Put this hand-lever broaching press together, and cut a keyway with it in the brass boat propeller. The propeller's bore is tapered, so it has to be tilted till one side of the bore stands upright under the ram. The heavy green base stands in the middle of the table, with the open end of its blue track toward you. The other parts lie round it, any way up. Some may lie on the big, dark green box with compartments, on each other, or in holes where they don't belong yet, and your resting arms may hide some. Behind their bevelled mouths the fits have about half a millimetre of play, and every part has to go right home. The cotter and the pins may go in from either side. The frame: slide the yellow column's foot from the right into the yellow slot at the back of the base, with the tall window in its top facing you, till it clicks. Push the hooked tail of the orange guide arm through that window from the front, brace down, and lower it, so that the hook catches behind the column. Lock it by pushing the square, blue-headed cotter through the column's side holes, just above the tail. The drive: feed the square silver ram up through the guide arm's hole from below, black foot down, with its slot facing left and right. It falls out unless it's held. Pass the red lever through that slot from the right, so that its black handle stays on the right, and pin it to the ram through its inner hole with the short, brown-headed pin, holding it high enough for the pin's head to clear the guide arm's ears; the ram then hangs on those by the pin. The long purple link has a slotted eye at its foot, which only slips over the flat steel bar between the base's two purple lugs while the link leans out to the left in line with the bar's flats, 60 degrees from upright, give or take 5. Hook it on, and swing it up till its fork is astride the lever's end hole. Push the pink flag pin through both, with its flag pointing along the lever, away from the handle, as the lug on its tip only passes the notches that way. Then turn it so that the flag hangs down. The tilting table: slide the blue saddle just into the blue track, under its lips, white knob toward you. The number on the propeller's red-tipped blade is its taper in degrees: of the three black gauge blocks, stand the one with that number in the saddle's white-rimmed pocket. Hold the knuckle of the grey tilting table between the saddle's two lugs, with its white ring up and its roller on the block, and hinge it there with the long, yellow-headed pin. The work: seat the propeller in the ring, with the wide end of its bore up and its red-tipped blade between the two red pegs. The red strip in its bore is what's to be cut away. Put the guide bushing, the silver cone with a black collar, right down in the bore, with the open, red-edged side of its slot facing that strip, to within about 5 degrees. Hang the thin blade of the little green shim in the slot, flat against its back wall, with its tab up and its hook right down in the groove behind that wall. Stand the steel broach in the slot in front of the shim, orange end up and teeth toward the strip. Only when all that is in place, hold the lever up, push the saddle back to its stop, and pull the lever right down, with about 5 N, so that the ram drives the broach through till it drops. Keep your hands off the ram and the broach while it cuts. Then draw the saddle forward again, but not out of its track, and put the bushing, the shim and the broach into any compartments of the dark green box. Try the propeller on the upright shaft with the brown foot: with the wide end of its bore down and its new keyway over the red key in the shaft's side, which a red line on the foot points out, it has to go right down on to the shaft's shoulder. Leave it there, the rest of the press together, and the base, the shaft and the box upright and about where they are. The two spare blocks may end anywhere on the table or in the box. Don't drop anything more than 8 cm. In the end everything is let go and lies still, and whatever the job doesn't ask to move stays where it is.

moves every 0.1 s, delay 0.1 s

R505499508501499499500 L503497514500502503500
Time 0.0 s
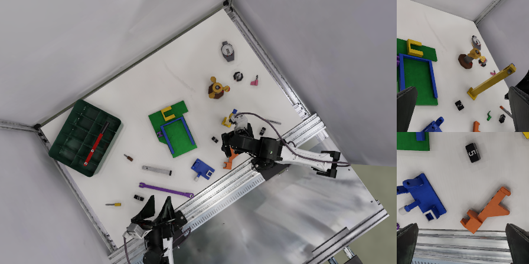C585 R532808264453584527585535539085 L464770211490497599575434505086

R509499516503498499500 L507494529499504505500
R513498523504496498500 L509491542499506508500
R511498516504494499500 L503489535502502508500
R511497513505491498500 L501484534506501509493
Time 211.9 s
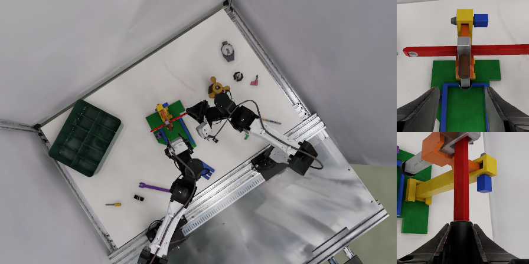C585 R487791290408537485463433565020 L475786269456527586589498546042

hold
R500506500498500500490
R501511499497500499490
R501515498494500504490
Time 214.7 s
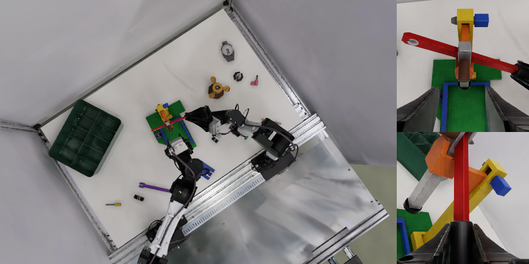C585 R486806288403484484495443582020 L475786269456527586589498546042

hold
R500498500
R500498500
R500497500
R500497500
R500497500
R500498500
R500498500
R500497500
R500497500
R500498500
R500498500
R500498500
R500498500
R500498500
R500498500
R500498500500500501530
R500498500500500501530
R500498500500500501528
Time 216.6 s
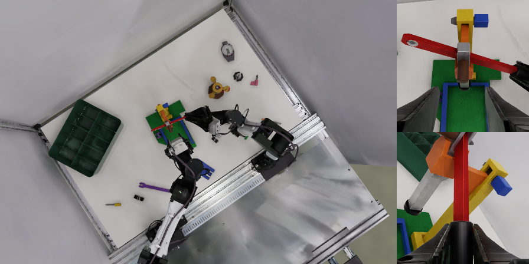C585 R486805288403484483496443582033 L475786269456527586589498546042

R500501502
R500503503
R500504503
R500505503
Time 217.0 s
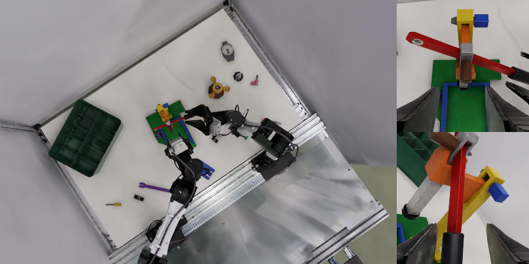C585 R486804287403482483496442581049 L475786269456527586589498546042

R502503504
R503502505499500497500
R508499503499500497500
R511496500499500497500
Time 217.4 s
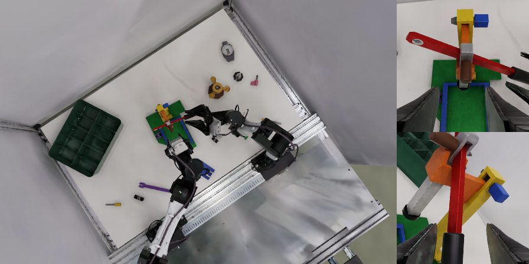C585 R486804287403482483496442581049 L475786269456527586589498546042

R516492495499500497500
R520495490497500495500
R522502486495500493500
R521508486493500491500
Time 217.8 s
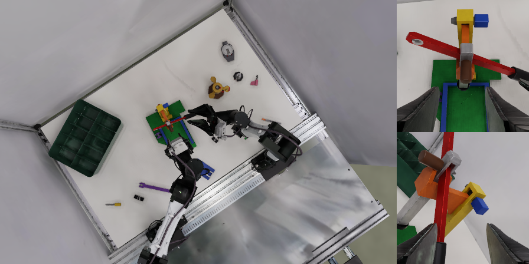C585 R490795286405476482501437578049 L475786269456527586589498546042

R514519492491501489500
R506529497489501486500
R500538502488501484500
R498542504487501483500
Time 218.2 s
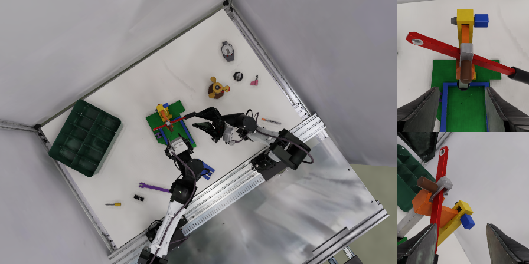C585 R495788282406472481504434575049 L475786269456527586589498546042

R498540504488501484500
R498539503488501485500
R498536504489501486500
R498531504490501487500
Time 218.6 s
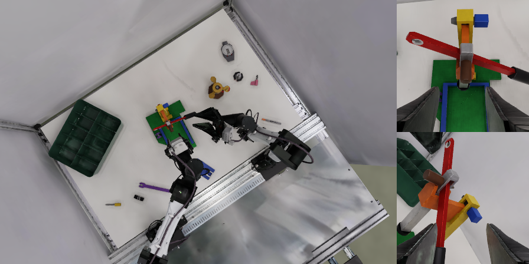C585 R495791282405475482502436577049 L475786269456527586589498546042

R498525504492501489500
R498521504493501491500
R499516503494501493500
R499513503496501495500
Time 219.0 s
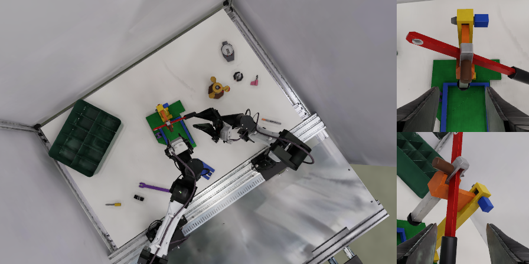C585 R495795282404480483498440580049 L475786269456527586589498546042

R499509502497500496500
R499505502
hold
hold
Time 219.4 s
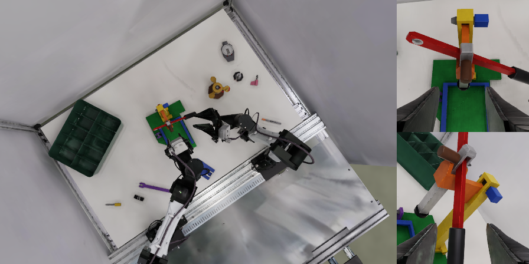C585 R495798283403484484496443582049 L475786269456527586589498546042

R499497499
R499497499
R499497499
R500497500
R500497500
R500497500
R499497499
R499497499
R499497499
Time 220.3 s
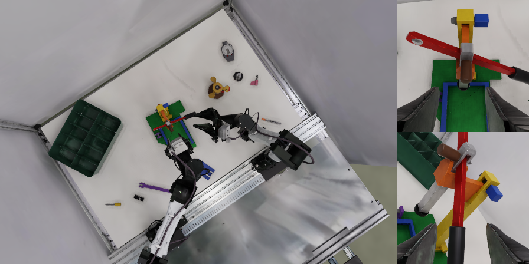C585 R495799283403484484495443582049 L475786269456527586589498546042

R499497500
R499497500 L497508497495502505500
R499497501 L495515493489505510500
R500498501 L493521489484508514500
L492524486481510517500
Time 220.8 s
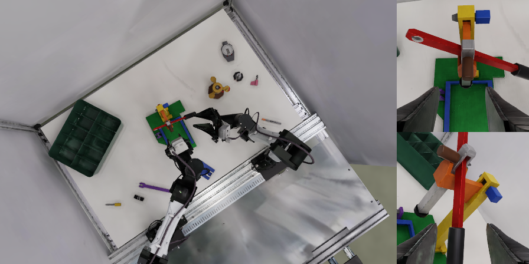C585 R495798283403484483495443582049 L475788269457528586590502544042

L491526483479511519500
L490528481478511519500
R500502500 L489528481477512520500
R500502500 L488528480477512519500
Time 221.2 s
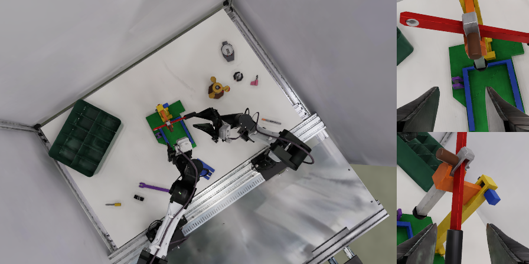C585 R495797283403483483496442582049 L474795264461536585592522533042

L487527480477512519500
L487526479477512519500
L488526479476513519500
L487526478476514519500
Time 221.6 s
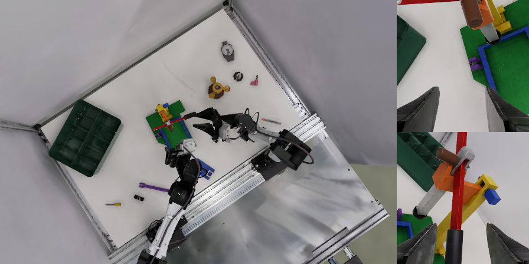C585 R495797283403483483496442582049 L472802259463545581589541518042

L487525477476514518500
L486525476476514518500
L487524476477515517500
L487524476477515516500
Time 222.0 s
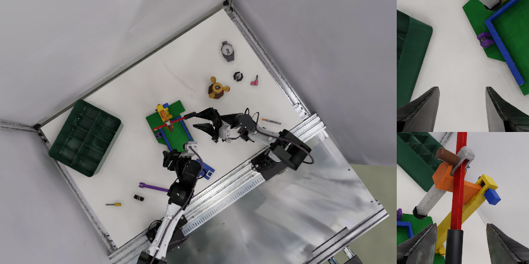C585 R495797283403483483496442582049 L469808252466555576583556497042

L487524475476516516500
L488522475476516515500
L488522474476517515500
L488523473476517515500
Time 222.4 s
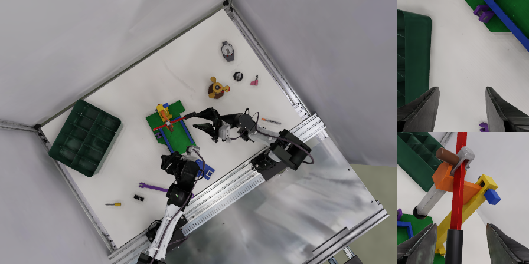C585 R495797283403483483496442582049 L466814246468564570573564475042

L487522472476517514500
L488521472476517514500
L488521472476517513500
L489521471476518512500
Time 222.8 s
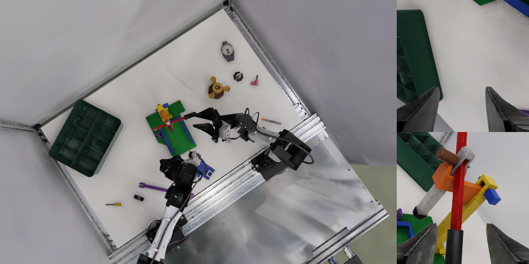C585 R495797283403483483496442582049 L464819239470572562559565453042

L489521470475518512500
L488520470475519511500
L489519469475519511500
L489520468475519510500
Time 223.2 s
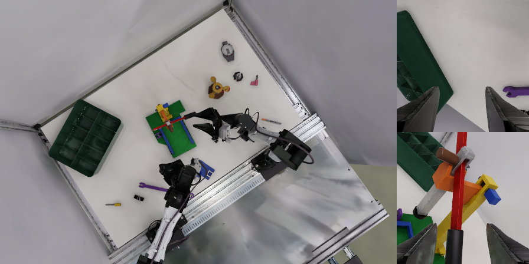C585 R495798283403483483496442582049 L461823232472580553543560432042

L490519467475520509500
L490519467474520508500
L491518466474520508500
L491518465474520507500
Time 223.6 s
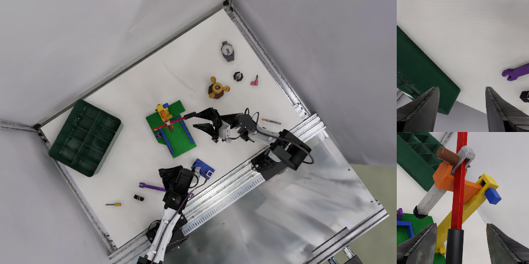C585 R495798283403483483495443582049 L458827225474587542526548416042

L492519463473521506500
L492518462473521506500
L492517461473521505500
L492516461473521504500
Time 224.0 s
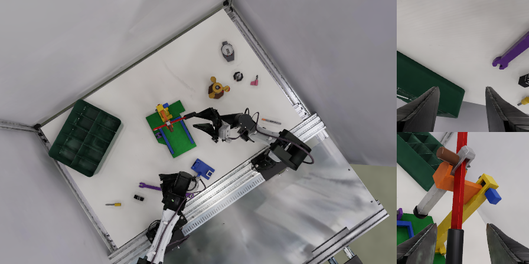C585 R495798283403483483495443582049 L457831217476592530507533406042

L493517460473521503500
L493517460473520502500
L494514467478515502500
L494516474483510501500
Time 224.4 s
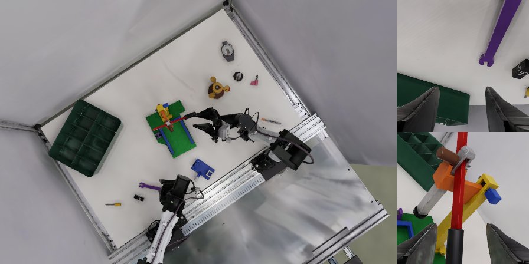C585 R495798283403483483495443582049 L455835211477596518489516402042

L494517481487506501500
L494518484489503501500
L495516488491502501500
L496514491493502500500
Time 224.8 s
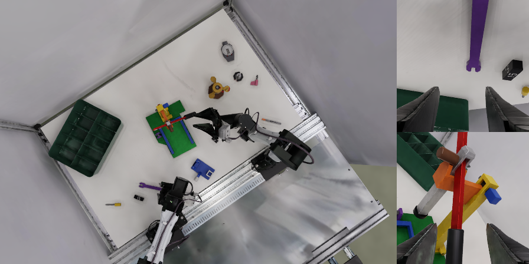C585 R495798283403483483495443582049 L453838206477597512483508402042

L496514492493502500500
L496514492493501500500
L497514492493501500500
L497513492493501500500
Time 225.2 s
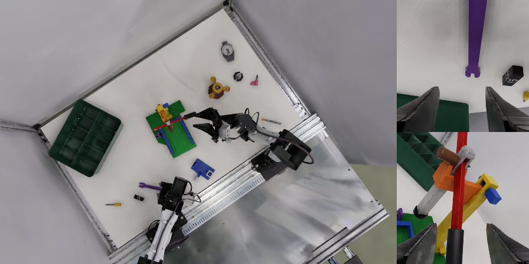C585 R495798283403483483495443582049 L453841206477597511482507402042

L498510491493501500500
L498507492493501500500
L498505491493501500500
L498505491493501500500
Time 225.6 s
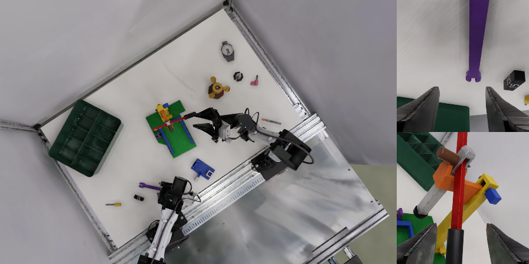C585 R495798283403483483495443582049 L453843207477597512482507402042

L498505490493500501500
L497505490493500501500
L497504490493500501500
L498502492495500500500
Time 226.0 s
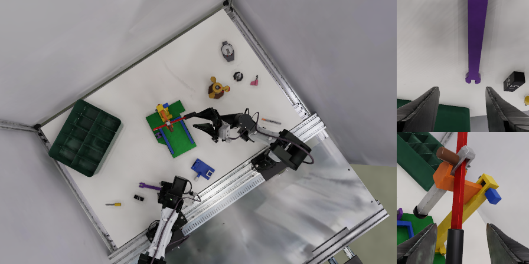C585 R495798283403483483495443582049 L453844206477597510481506402042

L498501493496500500500
L499500495
L499500496
hold
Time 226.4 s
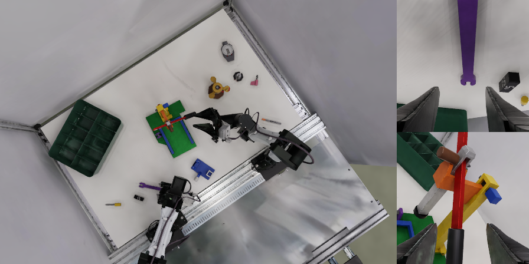C585 R495798283403484483495443582049 L452844205478597507481502402042

hold
hold
hold
hold
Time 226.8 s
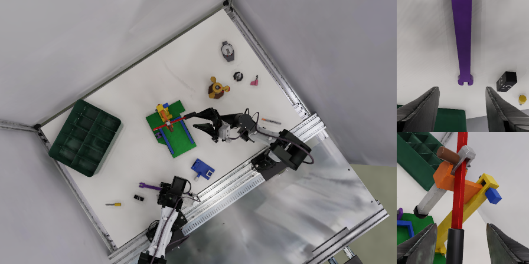C585 R495798283403484483495443582049 L452844204477597505481501402042

L500499502
L499499502501500501500
L497508502
L495516501
L495518501
L497519504
L499516509504501500500
L499515509504501500500
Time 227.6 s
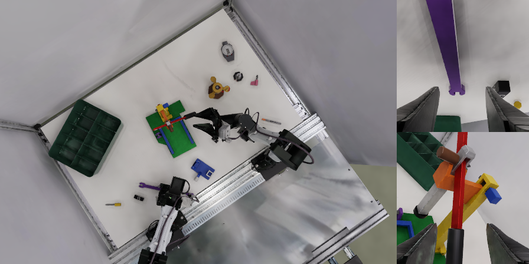C585 R495798283403484483495443582049 L451849202477597502482498402042

L499512509504501500500
L499510508504501500500
L500509508504500500500
L500510507503500500500
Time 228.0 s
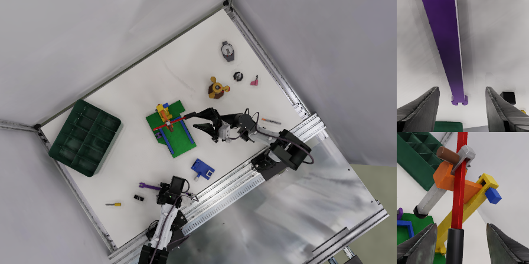C585 R495798283403484483495443582049 L450853203477597503481499402042

L499510507
L499510507503500500500
L499507506503500500500
L500504506503500500500
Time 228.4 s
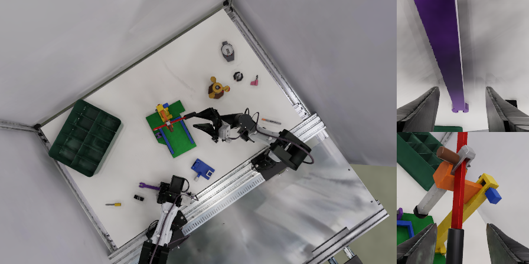C585 R495798283403484483495443582049 L450856203477597503481499402042

L500501506503500500500
L500501505
L500501504
L500501505
L500501504
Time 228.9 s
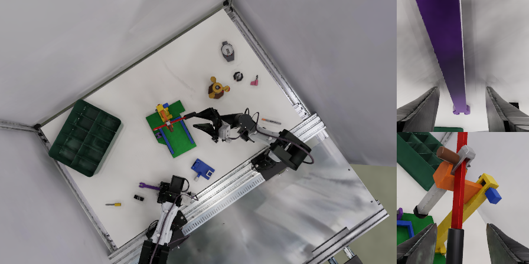C585 R495798283403484483495443582049 L450856204477597504481500402042

L499501502
hold
hold
hold
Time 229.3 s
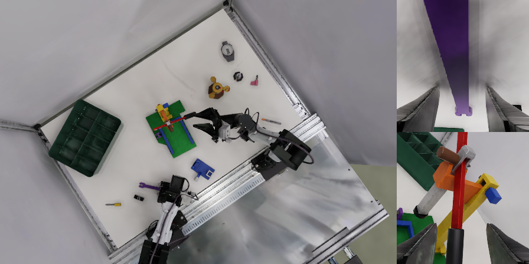C585 R495798283403484483495443582049 L450857204477597505481501402042

L499499500501501500460
L499499500500500500460
L500499500500500500469
L500498501501500500487
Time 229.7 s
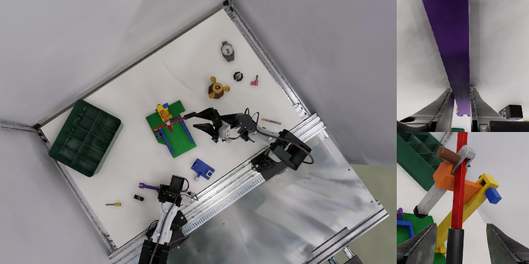C585 R495798283403484483495443582049 L450857204477597505481501402014

L500498501501500500487
L501498501501500500487
L500499501
hold
hold
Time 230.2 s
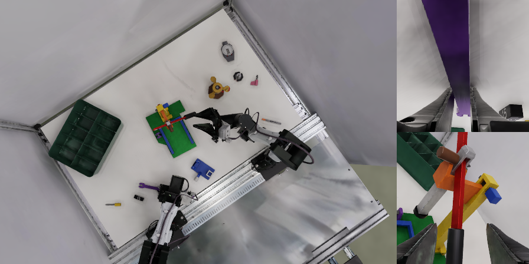C585 R495798283403484483495443582049 L450856204477597506481501402014

hold
L502494504502500500490
L503489508503500499490
L502478507
L500467505
L500457502
L499453497
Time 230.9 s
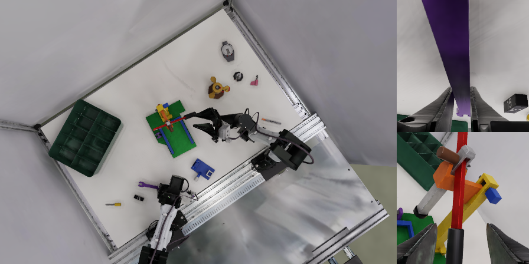C585 R495798283403484483495443582049 L450851207478597510481506402014

L500457492497497498490
L501462489497494496490
L500472493501488493490
L500481498505483490490
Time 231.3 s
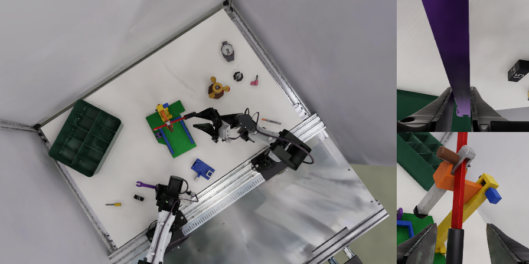C585 R495798283403484483495443582049 L450838208479597513483510402014

L500487501508479488490
L501490504510477487490
L502489507512476486490
L502488509513476486490
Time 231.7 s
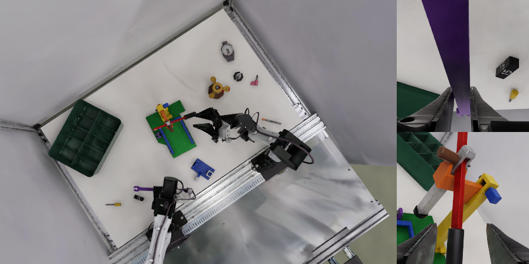C585 R495798283403484483495443582049 L449835206483597516502517401014

L503487510514476485490
L503486513515476485490
L503485515516476485490
L503484517516476485490
